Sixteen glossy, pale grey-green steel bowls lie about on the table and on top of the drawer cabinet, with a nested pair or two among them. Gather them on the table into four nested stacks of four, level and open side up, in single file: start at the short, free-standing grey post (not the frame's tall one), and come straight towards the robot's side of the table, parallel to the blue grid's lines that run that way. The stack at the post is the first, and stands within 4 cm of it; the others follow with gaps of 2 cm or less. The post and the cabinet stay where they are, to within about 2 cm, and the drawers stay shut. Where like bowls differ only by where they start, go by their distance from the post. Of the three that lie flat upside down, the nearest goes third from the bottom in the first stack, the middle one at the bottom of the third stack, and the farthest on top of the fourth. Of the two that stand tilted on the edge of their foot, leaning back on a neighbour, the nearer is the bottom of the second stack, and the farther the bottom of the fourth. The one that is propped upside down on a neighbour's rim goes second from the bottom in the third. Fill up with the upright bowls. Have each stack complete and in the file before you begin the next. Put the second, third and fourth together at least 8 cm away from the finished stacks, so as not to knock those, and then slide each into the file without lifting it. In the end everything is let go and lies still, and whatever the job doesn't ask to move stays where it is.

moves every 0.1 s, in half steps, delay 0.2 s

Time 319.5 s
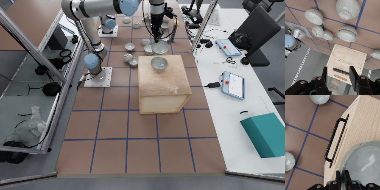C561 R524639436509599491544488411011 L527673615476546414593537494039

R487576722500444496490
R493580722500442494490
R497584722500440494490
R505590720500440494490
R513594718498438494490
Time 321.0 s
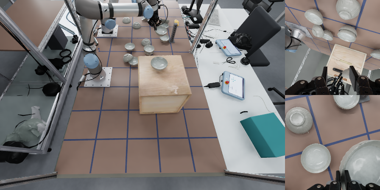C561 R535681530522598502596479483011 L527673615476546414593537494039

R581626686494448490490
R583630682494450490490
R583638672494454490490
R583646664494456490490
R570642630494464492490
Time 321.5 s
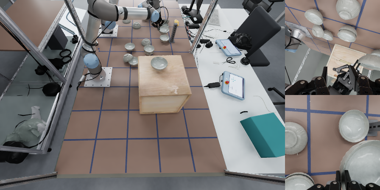C561 R546697555525597506596474508011 L527673615476546414593537494039

R558638600496472494490
R538608564498482496490
R524582538498488498490
R512552522500494498490
R506530512
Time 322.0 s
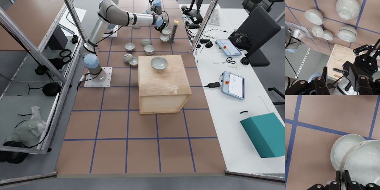C561 R556717573528596508592471525011 L527673615476546414593537494039

R502516508
R500508506
R498506504
R498504502
hold
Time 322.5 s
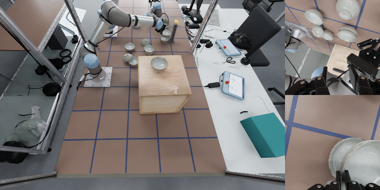C561 R557722575528595509592470527011 L527673615476546414593537494039

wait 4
R500508498
R498518496498502500490
R498534496
R498546496
R500550498
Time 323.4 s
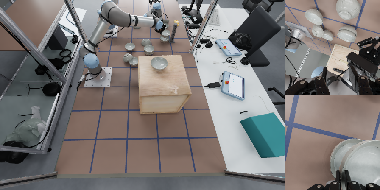C561 R556723575528596508592471527011 L527673615476546414593537494039

R500550498
R500540498
R500530498
R500520498500500500521
R500514500500500500521
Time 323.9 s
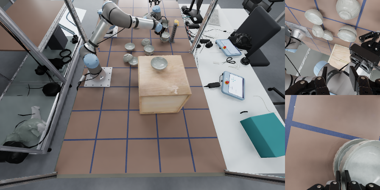C561 R556731575528596508592471527011 L527673615476546414593537494039

R502508500500500500521
R502504500500500500521
R500496498500500500512
R498488498
R488458496 L500486500496498506500
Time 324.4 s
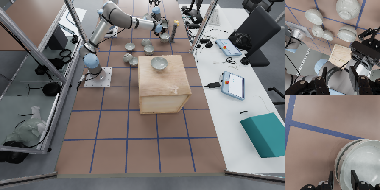C561 R556732575528596508592471527031 L527673615476546414593537494039

R478430494 L502470500492494512500
R442402486496500508540 L504438498478486530500
R408384480494500516540 L506412498468478548500
R366396472492500524540 L516400492458476562500
R334410467492500532540 L526396490452474570500
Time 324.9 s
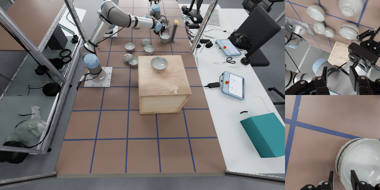C561 R552724574527596507592473527031 L527668615476539411590543495039

R310442463490500534529 L532442476450478574500
R296470461490500538514 L536488464450480574500
R318514465492500534500 L526518454460486560500
R344550471492500530500 L516532446470490546500
R392572478494500522500 L506528452480494530500
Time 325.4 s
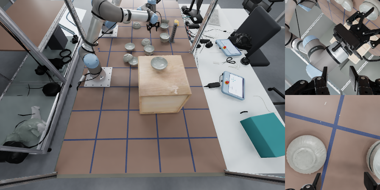C561 R526715569510599502595490528074 L531659611479508403570571490039

R432584486496500514500 L502520458488498518500
R462570492498500508500 L500512472494498510500
R482554498 L500508482
R490538498 L500506490
R496522500 L500504494
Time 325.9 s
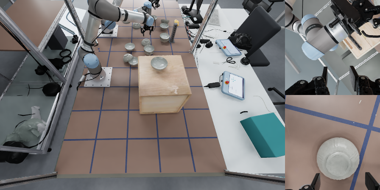C561 R513724566501600500596499528075 L531662606480498402561578486039

R498512500 L500502496
R500506500
hold
hold
hold
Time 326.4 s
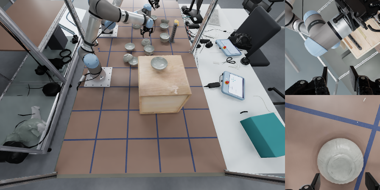C561 R513728566500600500596500528075 L531662605481497402560579486039

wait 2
R500510500
R500520498
R500534498
R500546498
R500550498
R500550498
R500542498
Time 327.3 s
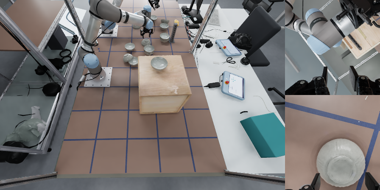C561 R513732566500600500596500528075 L531662604481497402560579486039

R502532498
R502522498
R502514498
R502508498
hold
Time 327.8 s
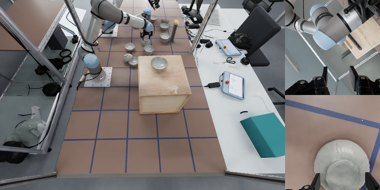C561 R512737566500600500596500528075 L531662604481497402560579486039

R500502500500500500460
R500500500500500500460
R500498500500500500460
hold
R500498500500500500460
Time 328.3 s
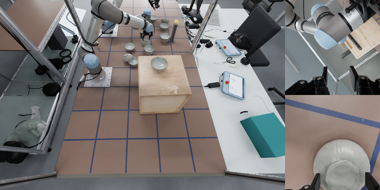C561 R513738566500600500596500528060 L531662604481497402560579486039

R500498500500500500460
R500498500500500500460
R500492500500500500460
R500484500
R504446502510498496490
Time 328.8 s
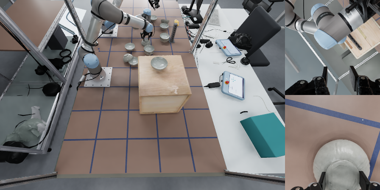C561 R513738566500600500596500528057 L531662604481497402560579486039

R508408506520498492490
R524364518546496480490
R534332526568494470490
R546316534588492462490
R552310538600492454490
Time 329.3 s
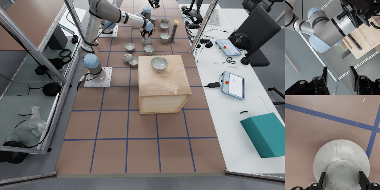C561 R514727567504599511596493529057 L531662604481497402560579486039

R556308540608492450490
R556310540610492448490
R558306540612492446490
R558302540610492446490
R554312538598492450490
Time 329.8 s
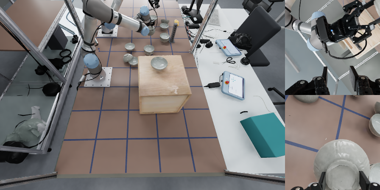C561 R523700574525576560589457518057 L531662604481497402560579486039

R548328534586494456490
R536364526566494466490
R528396520548496474490
R518432512530498484490
R510460506516498490490
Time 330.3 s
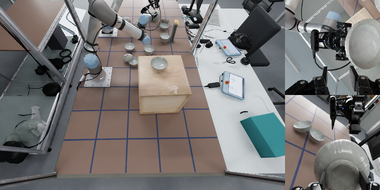C561 R531676579536537586576436496057 L531662604481497402560579486039

R506478504508500496490
R504490502
R502494502
hold
hold
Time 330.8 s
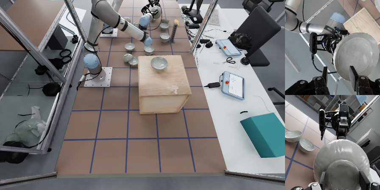C561 R532669580537527589573433490057 L531662604481497402560579486039

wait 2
L498502486
L496502470498502500500
L492502448
L490500428496502500500
L488498424
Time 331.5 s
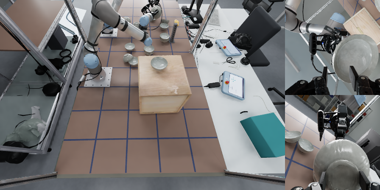C561 R533669580537526589573432490057 L531663603481497402560579486039

L486496426
L488496440
L490496454
L494496470
L496496480
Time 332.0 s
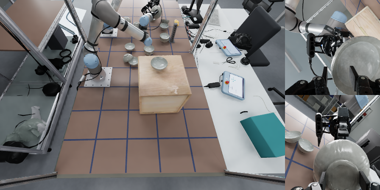C561 R533669580537526589573432490057 L530663593480495402560579484039

L498498488500500500460
L498498492500500500460
L498498496500500500460
L498498496500500498461
L500498498500500498477
